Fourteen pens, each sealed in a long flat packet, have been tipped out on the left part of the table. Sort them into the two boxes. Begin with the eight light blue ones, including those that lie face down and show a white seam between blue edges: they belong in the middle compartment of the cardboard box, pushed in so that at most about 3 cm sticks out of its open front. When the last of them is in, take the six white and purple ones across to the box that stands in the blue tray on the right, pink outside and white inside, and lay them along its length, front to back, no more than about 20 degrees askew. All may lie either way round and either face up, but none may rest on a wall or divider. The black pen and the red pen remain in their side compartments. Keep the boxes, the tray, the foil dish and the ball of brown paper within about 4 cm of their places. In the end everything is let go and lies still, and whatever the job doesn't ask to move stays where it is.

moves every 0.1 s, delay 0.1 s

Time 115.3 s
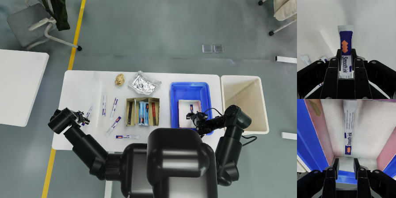C572 R574809329504585552400508496032e597703298 L392811311506599514593499463020e407695288

R501492502e496490503 L498489506
L499498500
hold
L498499500
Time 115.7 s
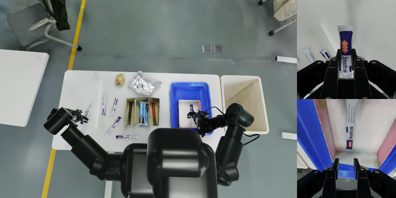C572 R575807330504585553400508496032e597699299 L392809313506598516593500463020e406690287

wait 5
R488496498499496500512 L515497503500504501490
R476491496498492499512 L530494506500508501490
R457483494497483498508 L554490513501517500490
R443477493497475498500e462472513 L567487516502524501490
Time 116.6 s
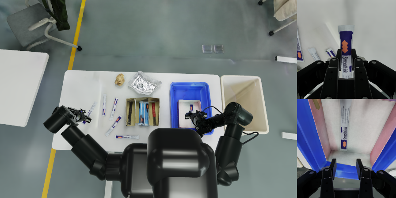C572 R566804327500587550402509484043e592695301 L402807314506599515588502452020e409686290

R441476494498471499500e457468511 L576487519502530500490
R445477494499469498500 L576487519502533501490
R449478494500469498500 L575490518503536502490
R450479494501469499500 L576491517504538501490
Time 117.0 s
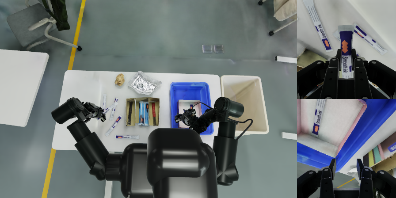C572 R543795323481588543418510444043e578685304 L430802320510598514558506418020e421680297

R450479495503470500500 L575493515504538501490e539496520
R449479494504470501500 L576494514504538501490
R444486500505471501500 L575496513504536502490
R440493508506473502500 L574496514504535502490
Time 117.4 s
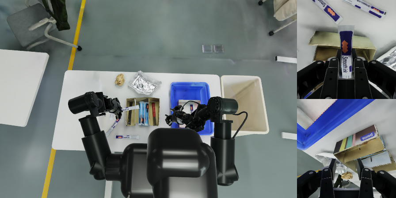C572 R523788321463586535448512415043e569679304 L459800327516598513509512401020e438679304

R452501513505481502500e489514503 L575496513504532501490
R468508515504488501500e499521505 L574496513504528501490
R487508510501496501500 L559497509503520501490
R496504503 L546498507502513500490e518510502
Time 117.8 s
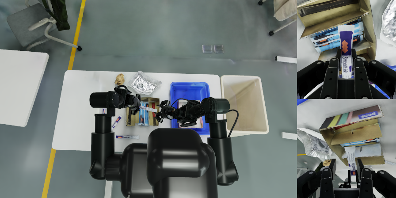C572 R508789326455584531466516407044e565683304 L486798333519597512471518406020e454680308

L524500503500506500490e504509502
Re508505501 L506502499
Re508505501 L500502498
R502500501 L500501498
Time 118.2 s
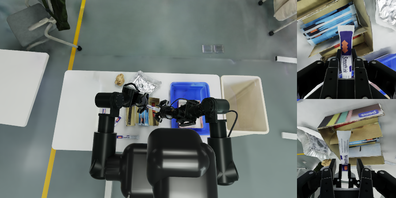C572 R508790326455584531466516407044e566684305 L492798334520597512466518408020e457682308

hold
hold
hold
hold
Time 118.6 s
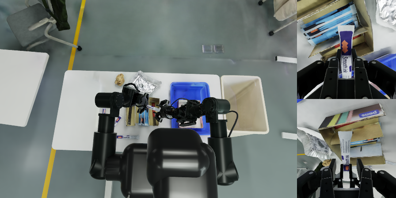C572 R508789326455584531466516407044e567684305 L492798334520597511466518408020e457682308

hold
hold
hold
R495509504500500498500
R490518508
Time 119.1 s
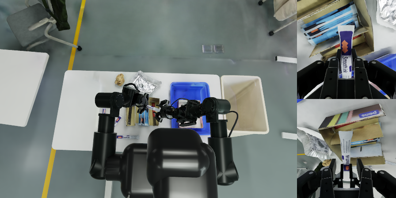C572 R508791327456584531466517408044e566687305 L492798334520597511466518408020e457682308

R487520507499500498500e496526502
R489519505e500527501
R494512502499501499460
R498505499499500499460
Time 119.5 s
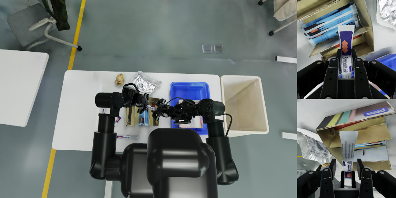C572 R504797330458585531466517407031e565693305 L492798334520597511466518408020e457682308

R498501499500500500470e506506500
R499500501500500500481e507506500
R499500501500500501481
R500500501500500501481
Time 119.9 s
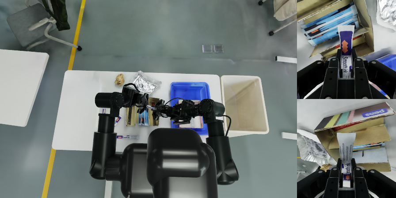C572 R504798329458586530466516407020e566695305 L491798334520597511466518408020e457682308

hold
hold
L501500500500501500523
L501500500500501500523
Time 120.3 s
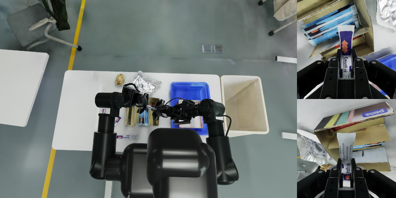C572 R504798329458586530466516407020e566695305 L491798334520597511466518408023e457682308

L501500501500500500519
L500500502501500500505
hold
hold
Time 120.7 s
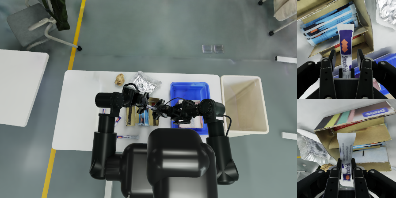C572 R504798329458585531466516407020e566696305 L492798334520597512466518408042e457681308

hold
L496486497
L492472493
R512500496 L477481478499496500500
R524501492e527502500 L463498461498493500500
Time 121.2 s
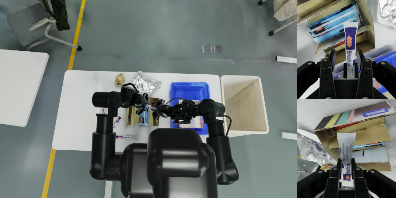C572 R505798329457585530467516407020e570696305 L488792329520597511467518407042e452678307

R543504490497513500490e541507498 L454516449495489500500e460504497
R556508489493525502490 L456523449494487499500e459516498
R554511491492529503490 L456529446492485499500
R549511496494531503490 L457530447492484500500
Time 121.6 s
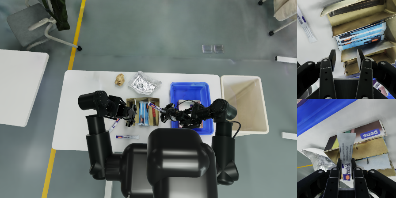C572 R524800326465586536442510419020e583699304 L470800308518598507482511402042e439680305

R543511497495531504490 L459533448492485500500
R542512497495530505490 L459537448492486500500
R542512498497530506490 L468532458495490500500
R543513497498531506490e516509492 L476526468497493500500
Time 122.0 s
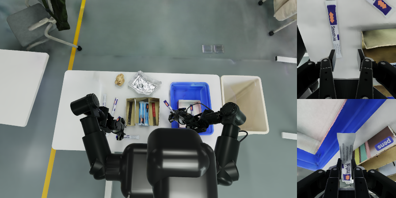C572 R540804326476586545413501452020e594704300 L455813290517599502500502400042e430691304

R546514496498530507490e515507491 L488514484498497500500
R547513498500528507490 L495505494
R544512498500523505490 L500500501
R537511497500516503490
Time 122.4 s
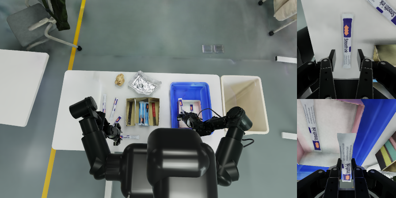C572 R558809326487585551401492489020e601707295 L452817285517599501502500400042e427697303

R519506499500508502490
R508503498
Re497498503
Re496498503
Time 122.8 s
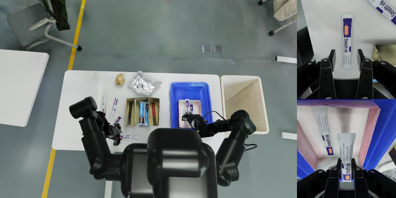C572 R564810325490585552401490496020e605708293 L452817285517599501502500400042e427697303

R498499501
R498499501
hold
hold
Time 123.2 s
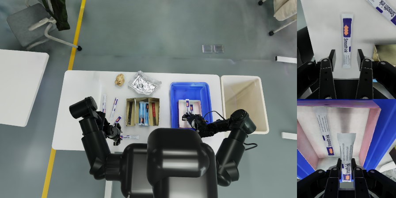C572 R563810326489585552401490496020e604708293 L452817286517599501502500400042e427697303

hold
hold
R499517498498500500490 L500511500
R499533496496500500490 L500522500
R500543495496500499490 L499533498
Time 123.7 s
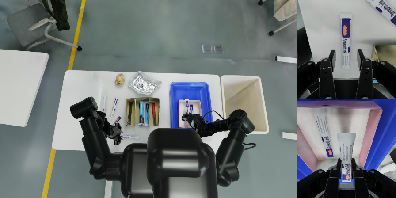C572 R563816325489586550401490496020e602712293 L452821286517599502503501400042e428701303

R500544497 L499539497
R499532497 L499531495
R499520497 L500521494
R500509499500500501514 L500513496
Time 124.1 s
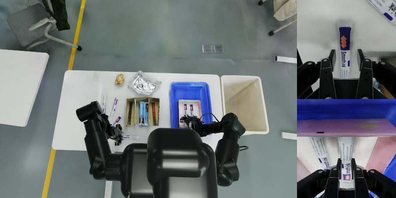C572 R563829325490586549401491496020e598721292 L452833286517599501502501400042e429711302

R501504499500500500513 L500509498
R501501499500500500510 L500504498500500500460
L500502499500500500460
L500501499499500500471
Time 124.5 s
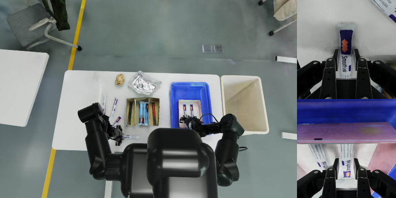C572 R563830325489586549401490496031e598722291 L452835286517599501503501400020e430713301

L500501499499500500481
L500501499500500500481
L500501499500500500481
hold
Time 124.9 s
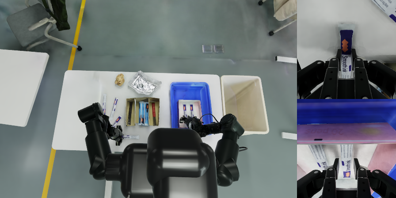C572 R563830325489586549401490496031e599721292 L452835286517599501503501400020e430711302

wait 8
R500491500 L499490499
R500481500 L499479499
R501463503 L497458501
R501450503 L497443503
R501452505 L498446506
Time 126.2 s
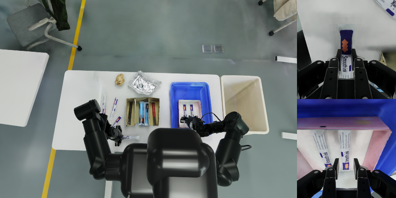C572 R563817324489587548401490496031e602713293 L452820284517598499502499400020e428701303

R501461504 L498456508
R501479502e500480504 L498476505
R501493502e496491504 L498492504
R499498501 L497500500
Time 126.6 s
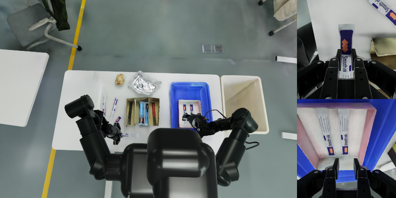C572 R563807325489586549401490496031e605704294 L452809286518598501503500400020e425689302

L497500499
L498500499
hold
hold
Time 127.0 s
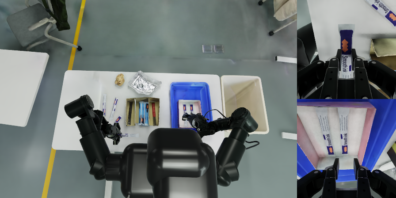C572 R563807325489586549401490496031e603703295 L452809286517599501502500400020e426688302

hold
R486493495499494498512 L509494509501500500490
R473485490499488497512 L519488517503501500490
R455475487499477497508 L536478531506505500490
R448471483499469495500e461466520 L545472539508507501490
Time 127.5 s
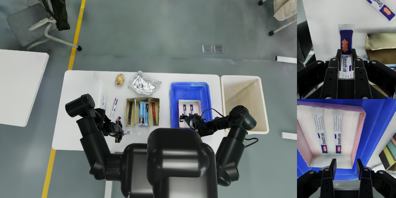C572 R554802320485588545402494479043e598698298 L459804292516599504501504400020e430684303

R448470485501465495500e454460519 L551469544510508501490
R450471486502463496500 L549469542510508501490
R454473487504464497500 L540476534507506501490
R457474487505465497500 L530482526505504501490
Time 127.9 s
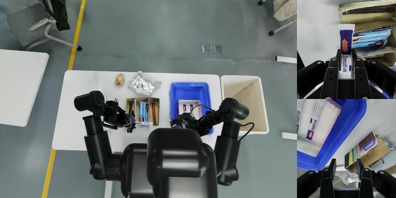C572 R534791313469589535425500434043e584685303 L477793308516598514493516402020e440676305

R457475485506465498500e464469499 L515491513502502500490
R455474486507465500500e465470496 L506497505
R448479489509466500500
R442484493510467501500
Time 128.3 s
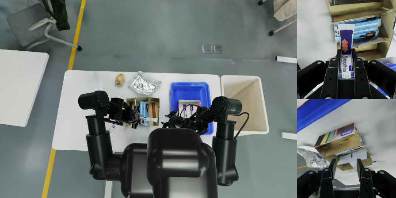C572 R516782307456586525465509407043e572676303 L481791312516597516491517402020e444674305

R448497500508474501500e478508502
R460508507506483500500e488520505
R479508505502493501500
R493503500
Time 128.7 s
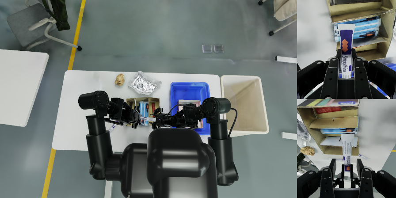C572 R499782308449584519491517402043e564678303 L481791312516597516491517402020e444674305

hold
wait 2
R494510502
R489519504500500499500
R488522503
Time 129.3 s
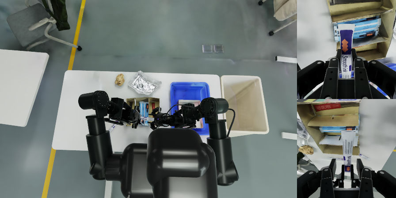C572 R497785310449584519491517402043e563682304 L481791312516597516491517402020e444674305

R488520502499500498500e503531504
R494513501499500499460e512526504
R499505500499502501460
R502501501500501500469
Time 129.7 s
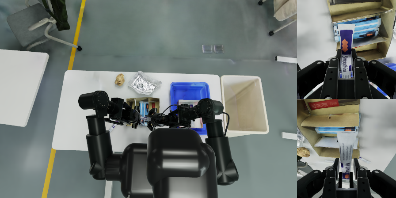C572 R494791310450584519491517402020e563690305 L481791312516597516491517402020e444674305

R500500500500501500481e505504501
R500500500500501500481e505504501
R500500500499500500481
hold
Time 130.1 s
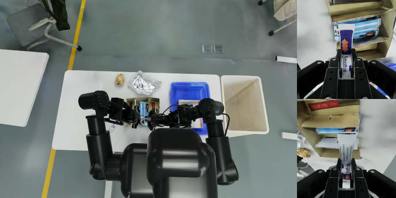C572 R494791310450584518491516402020e564691305 L481791311516598516491517402020e444674305

L500499500501500500524
L500499500501500500524
L500500500500500500519
hold
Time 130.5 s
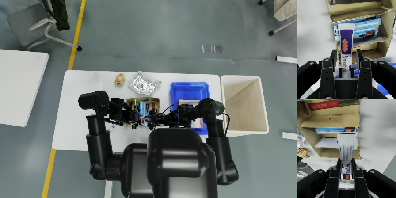C572 R494791310450585518491516402020e564691305 L481790311516597516491518402042e444673305

hold
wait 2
L494486499
L489471499
R515501500500501500490 L469490510499487500500
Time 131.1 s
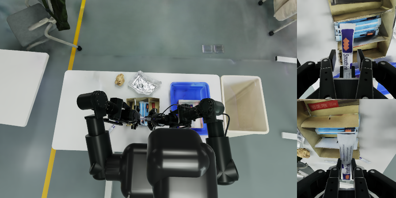C572 R494791310450585518491516402020e567691305 L479785310516598515490517402042e440672303

R530501499e532505501 L451515520498474499500
R549506502494513494490e540504500 L449529517495465497500
R561511505487525489490 L457530513495462496500
R557512507488528489490 L461529510495461497500
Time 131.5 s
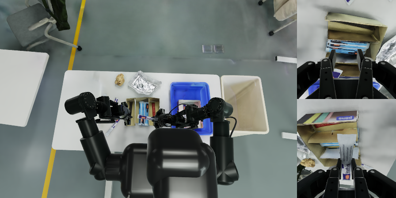C572 R512793310460590518475509403020e576692305 L462793318512598517534512407042e430675301

R550513511491529489490 L463528509495461498500
R545514510494530491490 L464528510496462497500
R543513511497532492490 L463529510497462497500e478529493
R543514509500533495490 L460531511498462497500e480531491
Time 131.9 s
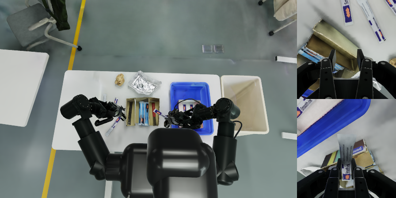C572 R531798315483596522436506423020e583694304 L450804323507598517579505439042e422686299

R543514510503533498490 L456534510497462497500
R546515507506532502490e512506497 L460531508498470498500
R547515508509532505490e506502498 L466527507499479499500
R551515510512530508490 L481516502499490500500
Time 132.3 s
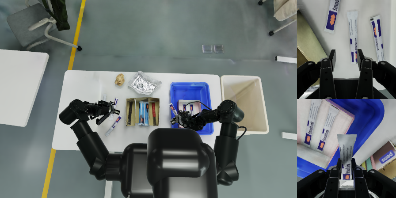C572 R549804320494593537408509462020e590699302 L435815328503598518598501479042e417695297

R553516511513529511490 L495506499
R551517505508522509490e527516487 L502501499
R543515505506515506490e519510489
R522507505504507502490
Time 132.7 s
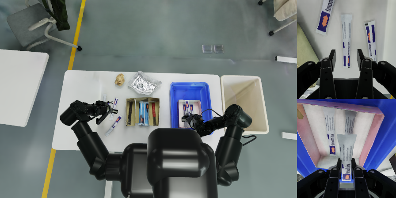C572 R567809325496585552400499493020e598703298 L434817328502599517598501481042e416698297

R509503499
hold
hold
R500515499499500500490 L500511500
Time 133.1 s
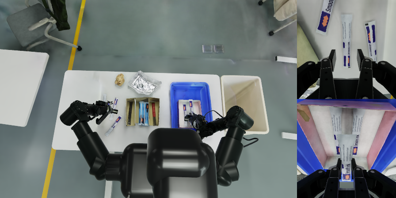C572 R569810325497585553400499495020e599706297 L434817328502599517598501481042e417700297

R500531499498501500490 L500522500
R499540497 L501534498
R499541497 L502540497
R499530496 L502533496
